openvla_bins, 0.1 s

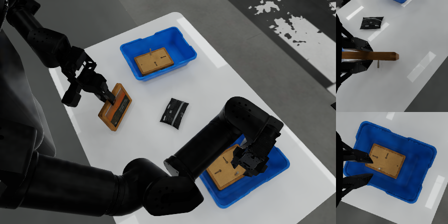R 247 193 809, 6 44 90, 78 54 -32, 31. L -232 -40 973, 32 50 81, -89 -13 43, 21. Camera 934, -1 -50 -87

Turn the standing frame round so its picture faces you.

128 128 128 128 128 128 80 133 131 125 130 138 149 0
